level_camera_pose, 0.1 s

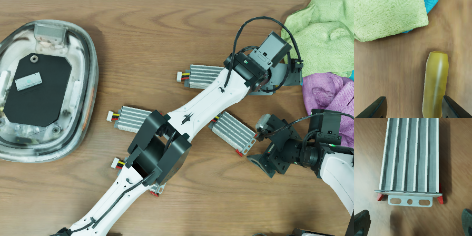R 219 869 233, -53 77 35, 59 4 81, 83. L 244 852 423, 41 82 40, 4 43 -90, 50. Camera 906, 1 94 33, 100 -1 0
R555717308447577535559504581083 L561713356541582540504543410050

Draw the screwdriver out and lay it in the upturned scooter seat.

R555717308447577535559503581084 L562720355540583538505539408050
